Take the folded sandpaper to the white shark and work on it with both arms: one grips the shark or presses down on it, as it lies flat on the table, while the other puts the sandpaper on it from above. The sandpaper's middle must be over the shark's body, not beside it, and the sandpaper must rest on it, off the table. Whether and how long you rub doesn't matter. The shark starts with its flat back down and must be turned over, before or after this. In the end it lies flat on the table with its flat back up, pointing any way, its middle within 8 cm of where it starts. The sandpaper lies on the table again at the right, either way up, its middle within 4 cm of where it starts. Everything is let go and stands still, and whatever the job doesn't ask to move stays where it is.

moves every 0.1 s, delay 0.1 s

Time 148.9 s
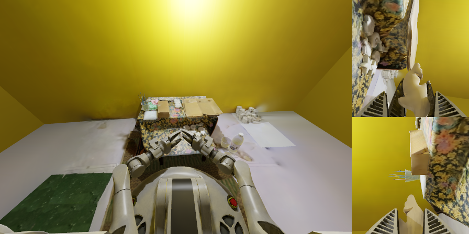C539 R507638376429502571498600495035e552606244 L505637368570512570500401517067e452607233 E500539

L492497493
L483496485
R498503500503497491490 L468499475502502511500
R495506501505495482490 L459499470505504521500e461496469
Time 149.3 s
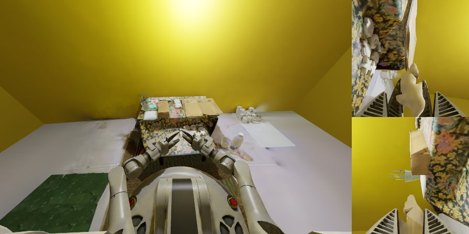C539 R506639376428504570502600496035e553606244 L498636363570514570504401516067e448606228 E500539

R491510504507494478490 L451498471506504524500e448493468
R487514505507493478490 L445506471505504526500
R485519506507493478490 L444505476506504526500
R483521508508493478490 L446503479506505525500
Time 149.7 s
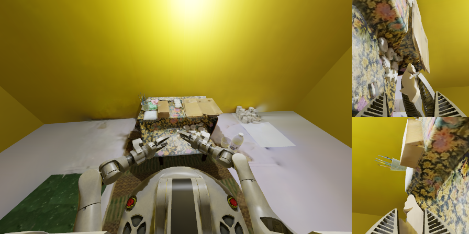C539 R501645377426521563532594507035e556607245 L478635354566530569537407505067e431602218 E500539

R483522508508493479490 L447503482505505525500e442475480
R483521509507494479490 L448503485505505525500e440469480
R483522509507494478490 L451504488506505526500
R483521508508494479490 L454505490506505526500
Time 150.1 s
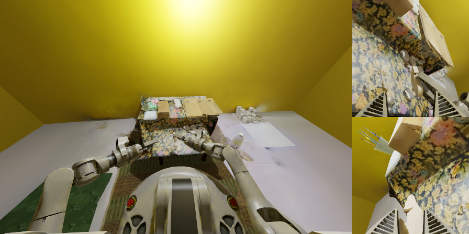C539 R493655379428538559558579520035e557606248 L457635348557546568566425495067e412593211 E500539

R484521509508494479490 L462503493506505525500e462467487
R484522509507494479490 L465503494505504525500e465466488
R484522509507493479490 L470504495505505525500
R485523509508493479490 L474503496506505525500
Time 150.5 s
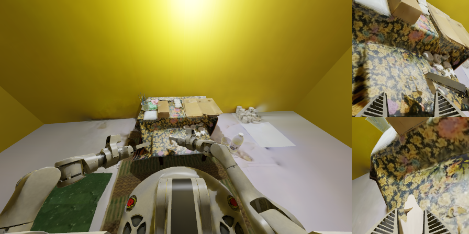C539 R485665381436552556575556534035e556606253 L443637347542558570587453486067e400582207 E500539

R487524509508494478490 L481501497506505524500
R487524509507494478490 L487502497506505524500
R489521508507494479490 L491501498506504524500
R492519508507494480490 L495500498506505524500
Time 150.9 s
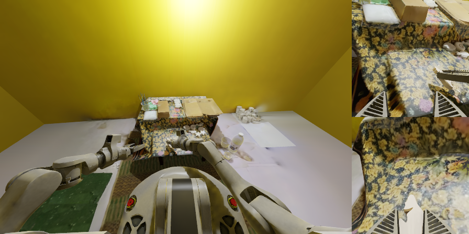C539 R480676383449565556585527546035e554604258 L436637346525563573597487478067e395575204 E500539

R496514505507493479490 L499500499503503514500
R499508504508493479490 L501500499501501504500
R501502504505496487490
R501499503501499496490
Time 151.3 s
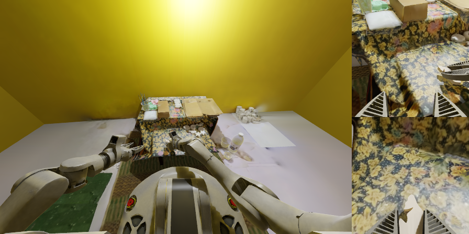C539 R479680384461571558584502554035e551603262 L435637346520564574597499475067e393573204 E500539

R501499502
hold
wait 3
R501506500
R502511500
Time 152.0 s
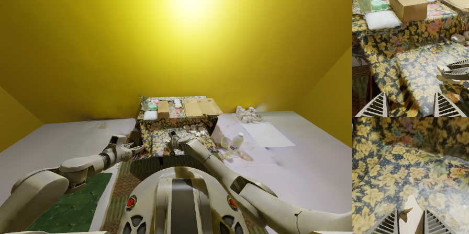C539 R480681384462572558584501554035e551603262 L435637346520564575597499475067e393573204 E500539

R501511500501500500490
R499510500
R498508499501500501490
R498505498
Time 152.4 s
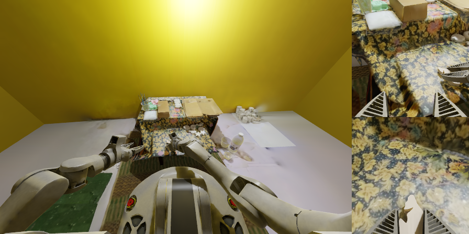C539 R480684385462571559584500554034e551603262 L435637346520564575597499475067e393573204 E500539

R498503498500500501535
R498502497500500500535
R498501497500500500525
R499502498
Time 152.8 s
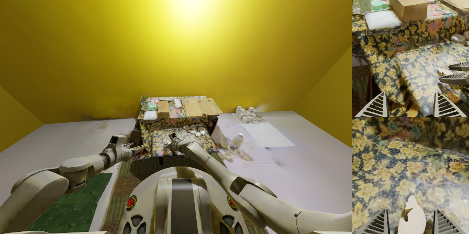C539 R480685385462571560585501553067e551603262 L435637346520564575597499475067e393573204 E500539

R499502498
hold
hold
R503492494
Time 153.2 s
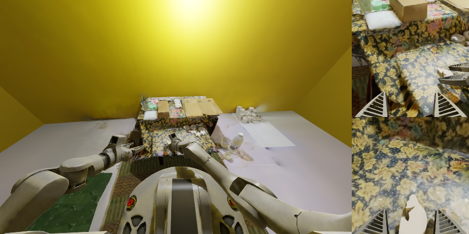C539 R480685385462571560585501553067e551603261 L435637346520564575597499475067e393573204 E500539

R507484489
R515473480
R519466473
R516471474
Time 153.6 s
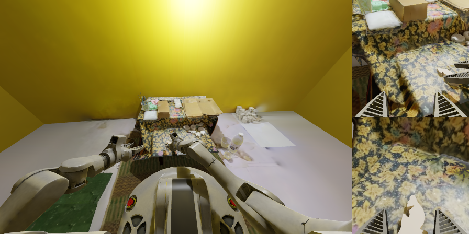C539 R484674379462570560584500554067e555605256 L435637346520564575597499475067e393573204 E500539

R512480479
R506491488
R503498495
R501501499
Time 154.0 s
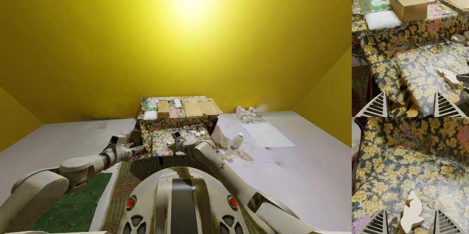C539 R487669374462570560584500554067e559606251 L435637346520564575597499475067e393573204 E500539

hold
hold
hold
hold
hold
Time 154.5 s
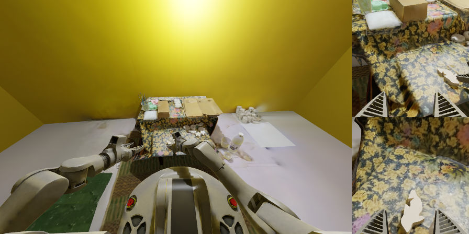C539 R487669373462570560584500554067e559606251 L435637346520564575597499475067e393573204 E500539

hold
hold
hold
hold
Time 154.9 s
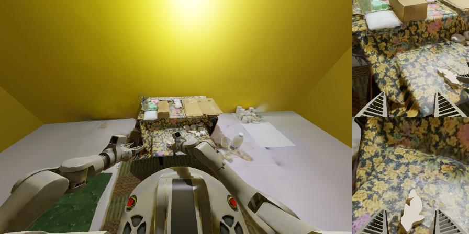C539 R487669373462571560584501554067e559606251 L435637346520564575597499475067e393573204 E500539

hold
hold
hold
hold
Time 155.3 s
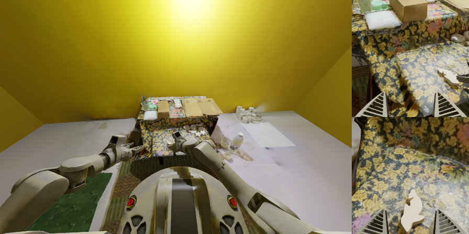C539 R487669373462571560584501554067e559606251 L435637346520564575597499475067e393573204 E500539

done
